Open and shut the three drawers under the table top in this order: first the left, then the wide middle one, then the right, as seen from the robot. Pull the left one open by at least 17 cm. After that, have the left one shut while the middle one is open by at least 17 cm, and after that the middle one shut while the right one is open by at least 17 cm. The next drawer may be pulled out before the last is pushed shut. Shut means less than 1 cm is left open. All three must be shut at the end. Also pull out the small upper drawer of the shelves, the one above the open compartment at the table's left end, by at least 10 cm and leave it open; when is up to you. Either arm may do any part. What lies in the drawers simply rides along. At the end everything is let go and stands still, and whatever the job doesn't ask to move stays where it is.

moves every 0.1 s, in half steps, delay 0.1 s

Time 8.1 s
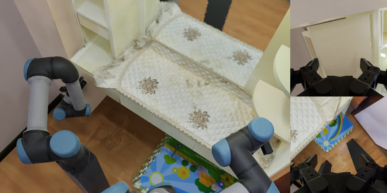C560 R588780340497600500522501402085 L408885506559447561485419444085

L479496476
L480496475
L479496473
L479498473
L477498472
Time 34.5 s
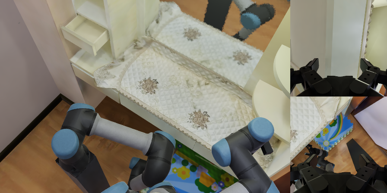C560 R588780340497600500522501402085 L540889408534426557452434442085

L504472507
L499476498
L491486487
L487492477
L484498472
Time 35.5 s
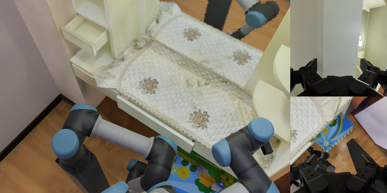C560 R588780340497600500522501402085 L535884402534426558453433442085

L482500473
L481498472
L481498472
L480498470
L481500472
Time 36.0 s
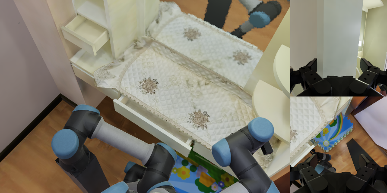C560 R588780340497600500522501402085 L531884397534426558453433442085

L480500470
L481500472
L481498472
L482498473
L481500472
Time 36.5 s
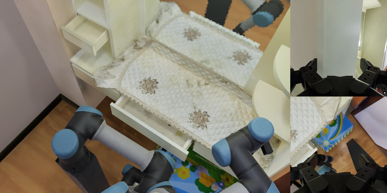C560 R588780340497600500522501402085 L527884390534426558453433442085

L481500472
L480500470
L481498472
L479500473
L479500473
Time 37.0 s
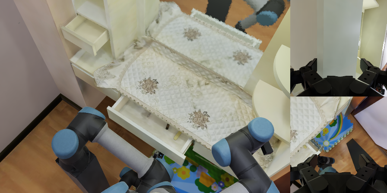C560 R588780340497600500522501402085 L523884384534426558453433442085

L481500472
L482498473
L484498477
L485500478
L488500482
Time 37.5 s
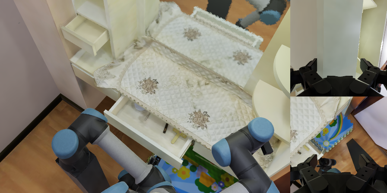C560 R588780340497600500522501402085 L519884379534426558453433442085

L489500483
L490498485
L490498485
L490498485
L491500487
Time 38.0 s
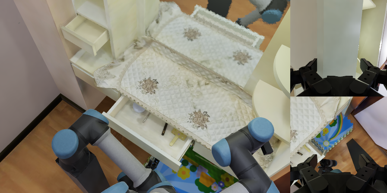C560 R588780340497600500522501402085 L517884376534426558453433442085

L492500488
L493500490
L493498490
L494498492
L494498492
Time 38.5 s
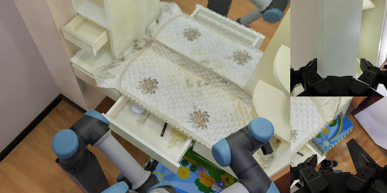C560 R588780340497600500522501402085 L515884374534426558453433442085

L494500492
L494500492
L496500493
L496498493
L496498493
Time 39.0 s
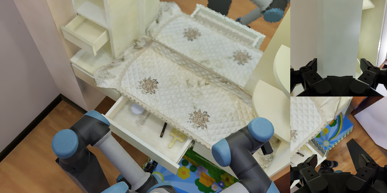C560 R588780340497600500522501402085 L515884373534426558453433442085

L494498494
L494500494
L496500493
L496500493
L496498493
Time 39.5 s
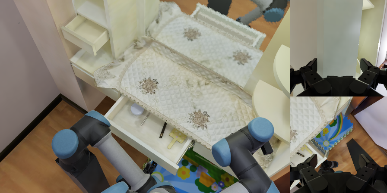C560 R588780340497600500522501402085 L514884372534426558453433442085

L494498494
L495500496
hold
hold
hold
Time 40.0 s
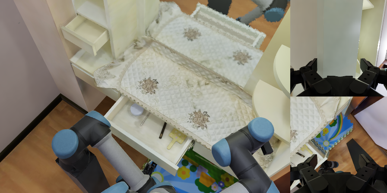C560 R588780340497600500522501402085 L513884371534426558453433442085

hold
L506498508
L513498520
L521500527
L521500527
L521500527
L522498529
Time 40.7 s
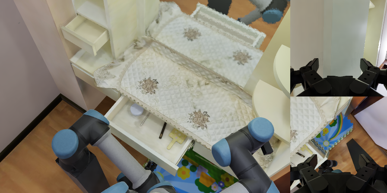C560 R588780340497600500522501402085 L516884375534425557453434442085

L522498529
L515498519
L515498519
L518500524
L525500529
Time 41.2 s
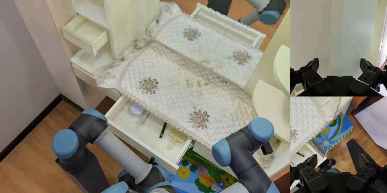C560 R588780340497600500522501402085 L519884380534425557453434442085

L525500529
L522498529
L523498530
L523498530
L517500522
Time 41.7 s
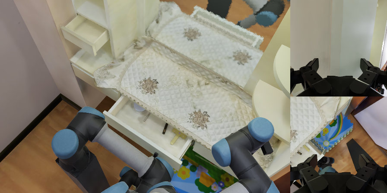C560 R588780340497600500522501402085 L524884386534425557453434442085

L516500520
L517500522
L523498530
L523498530
L521498532
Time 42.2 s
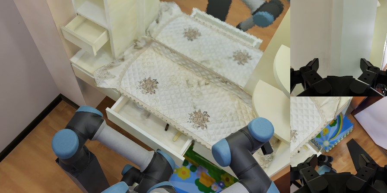C560 R588780340497600500522501402085 L528885391534425557453434442085

L520498530
L523498530
L516498520
L516498520
L517498522
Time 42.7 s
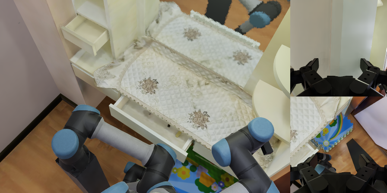C560 R588780340497600500522501402085 L531885397534425557453434442085

L523498530
L523498530
L523498530
L523498530
L523498530
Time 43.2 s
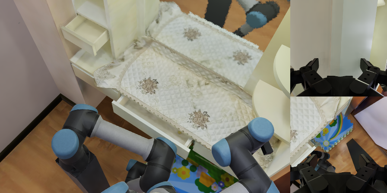C560 R588780340497600500522501402085 L535885402534425557453434442085

L515498522
L515498522
L518498524
L524496532
L523496530
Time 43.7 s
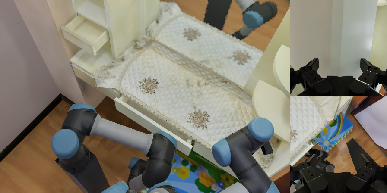C560 R588780340497600500522501402085 L539885407534426557453434442085

L520496530
L519498528
L519498528
L518498524
L513496520
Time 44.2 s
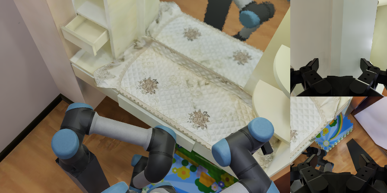C560 R588780340497600500522501402085 L543885413534426557453434442085

L511496517
L509496513
L508496512
L503502505
L501506502
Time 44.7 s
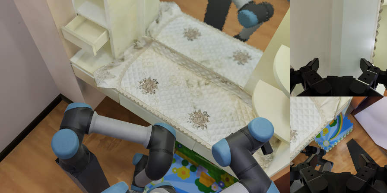C560 R588780340497600500522501402085 L544885415534426557453434442085

L500510500
L500512500
L499512498
L499512498
L497510499
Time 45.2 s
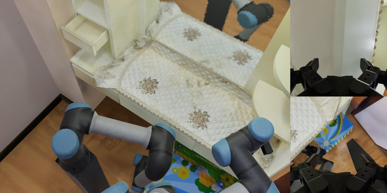C560 R588780340497600500522501402085 L544887414534425557453434442085

L497510499
L497508499
L499508498
L499506498
L498506497
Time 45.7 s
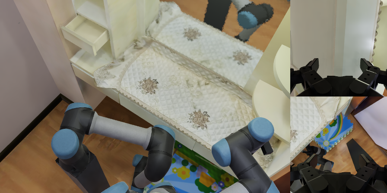C560 R588780340497600500522501402085 L544888414534425557453434442085

L497506499
L497506499
L497506499
L496506498
L497506499
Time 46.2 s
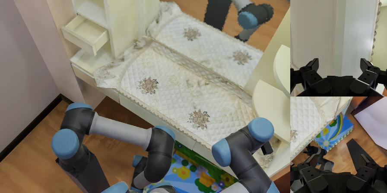C560 R588780340497600500522501402085 L543889413534425557453434442085

L497506499
L499506498
L498506497
L499506498
L498506501
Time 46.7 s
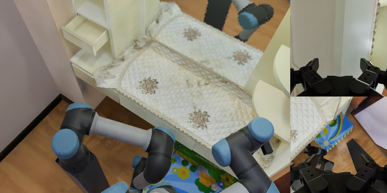C560 R588780340497600500522501402085 L543890412534425557453434442085

L498504501
hold
hold
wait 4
L523506480504500502500
L571518423516504509500
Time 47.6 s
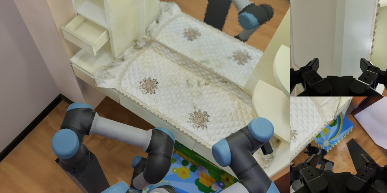C560 R588780340497600500522501402085 L543890412534426558453434442085

L627532352529508514500
L653536298540510516500
L641530294538510513500
L596518346527506508500
L544506425512504504500
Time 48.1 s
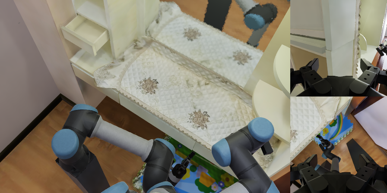C560 R588780340497600500522501402085 L570897377544418537455444430085

L511502481
hold
hold
hold
hold
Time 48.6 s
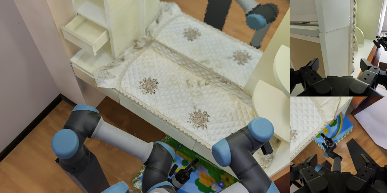C560 R588780340497600500522501402085 L573898371546418534455446429085

L521478517508496490500
L541460535515492483500
L541458540514492481500
L526474528509496489500
L514476517504498495500
L510472515
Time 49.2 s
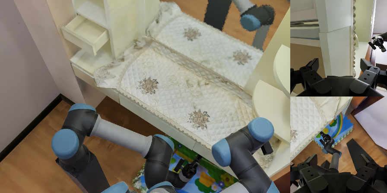C560 R588780340497600500522501402085 L580891377536411529453456423085

L504472507
L500476500
L491484487
L487488477
L484494472
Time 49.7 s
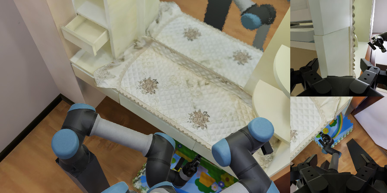C560 R588780340497600500522501402085 L579887377536411528454457423085

L484494472
L483494471
L482494469
L482494469
L484494472
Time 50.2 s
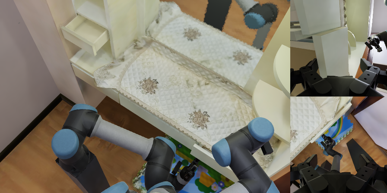C560 R588780340497600500522501402085 L575887371536411528454457423085

L484496472
L482496473
L480496470
L480496470
L480498470
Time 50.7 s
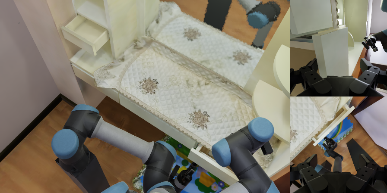C560 R588780340497600500522501402085 L571887365536411528454457423085

L480498470
L480498470
L482498473
L482500473
L479500473
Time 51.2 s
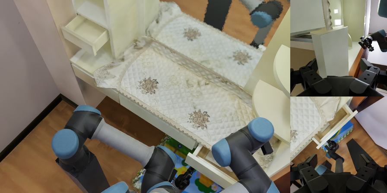C560 R588780340497600500522501402085 L567886359536411528454457423085

L478500471
L478500471
L481500472
L480500470
L479500473
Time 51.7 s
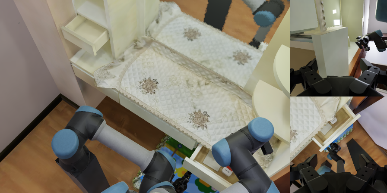C560 R588780340497600500522501402085 L563886353536411528454457423085

L479500473
L482500476
L483502478
L485502481
L486502483
